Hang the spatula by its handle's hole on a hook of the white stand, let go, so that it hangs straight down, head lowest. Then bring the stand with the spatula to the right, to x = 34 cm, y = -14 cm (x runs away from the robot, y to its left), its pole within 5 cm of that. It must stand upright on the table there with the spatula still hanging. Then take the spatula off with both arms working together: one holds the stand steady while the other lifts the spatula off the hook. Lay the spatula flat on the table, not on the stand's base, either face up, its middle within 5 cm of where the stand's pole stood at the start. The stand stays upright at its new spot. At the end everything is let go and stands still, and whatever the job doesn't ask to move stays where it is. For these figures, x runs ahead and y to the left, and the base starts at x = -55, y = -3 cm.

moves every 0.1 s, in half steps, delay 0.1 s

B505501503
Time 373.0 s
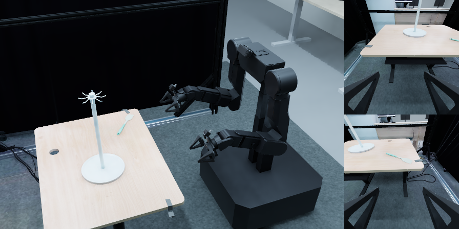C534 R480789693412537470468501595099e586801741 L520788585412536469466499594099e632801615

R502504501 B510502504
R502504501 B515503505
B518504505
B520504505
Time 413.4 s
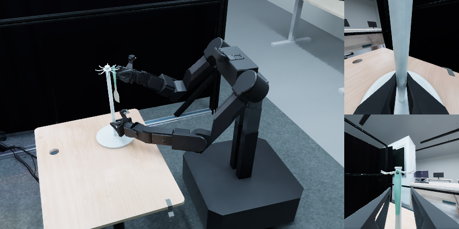C534 R421711649446452430421500561044e495774728 L413781643416510554554499584018e526774591

R491504473 L500518492
R490504475 L502518494
R493504479 L504516495
R498502485 L504516495
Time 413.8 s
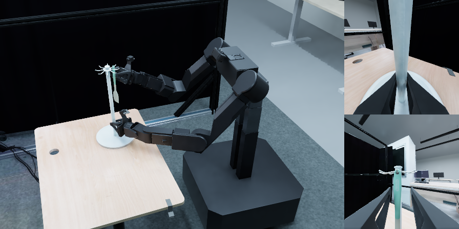C534 R419711647446452431421500561044e494773726 L413781643416510554554499584018e525774591

R502502486 L504516495
R502502486 L502514494
R502502486 L502514494
R502502486 L503512497
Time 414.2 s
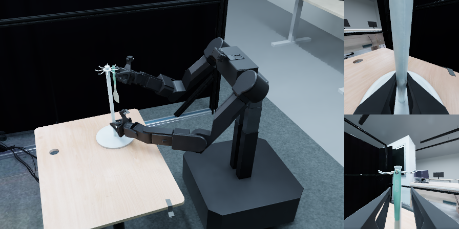C534 R419711647446452430421500561044e494773726 L413781642416510554554499584018e525774591

R501502490 L503512497
R499502496 L503510497
L501508498
L501510498
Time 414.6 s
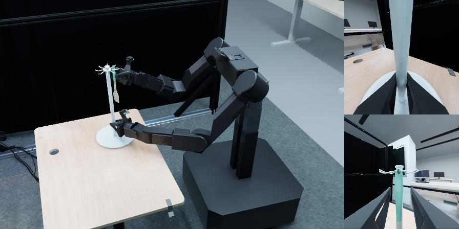C534 R419711646446453430421500561044e494773725 L412781642416510554554499584018e525774591

L501508498
R505500495500498500493 L501508498
R508500494500500500493 L501508498
R507498496500500500460 L501508498
R507500498500498500463 L501508498
R504502501500498500478 L501508498
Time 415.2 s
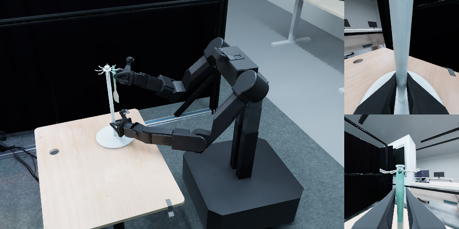C534 R420711645446453430421500561016e494773724 L412781642416510554554499584018e525774591

R504502501500500500484 L501508498
R504500501500500500484 L501508498
R504500501500500500484 L501508498
R507498506508500494490 L501508498
R510498509515500490490 L502508499
R512496516520500489490 L502508501
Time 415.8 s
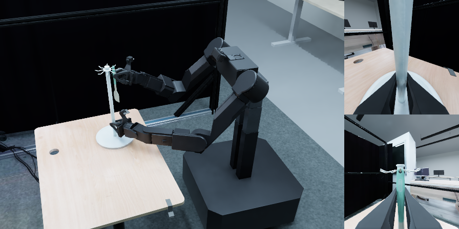C534 R420711645444460428421501561016e494773725 L412781642416510553554499584018e525774591

R513494522523500485490 L501508502
R517488528520500487490 L501508502
R519486530517500490490 L501508502
R520480532509500498490 L501506502
